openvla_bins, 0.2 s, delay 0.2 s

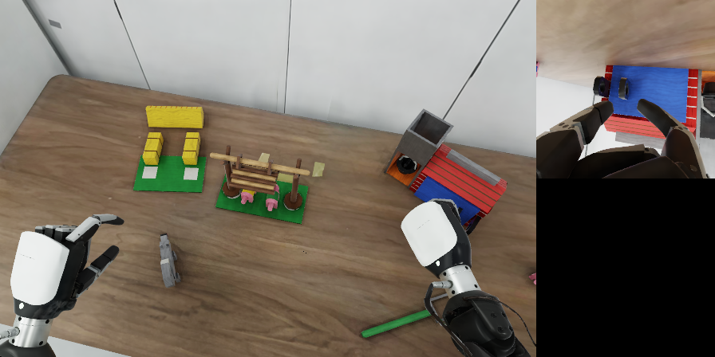R 336 84 746, 71 -21 67, -62 -63 47, 24, tips -8 132 178, -6 177 172, -12 129 110, -34 125 105, -51 127 109. L -246 94 629, 61 -17 77, 25 -89 -39, 42, tips 55 124 171, 51 188 164, 41 132 105, 62 129 97, 78 128 96. Camera 764, 0 -48 -88

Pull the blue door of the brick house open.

128 128 128 128 128 128 53 128 128 128 128 128 128 128 128 128 128 128 128 128 128 128 128 128 128 128 128 128 124 128 128 128 128 128 128 128 128 128 128 128 128 128 128 128
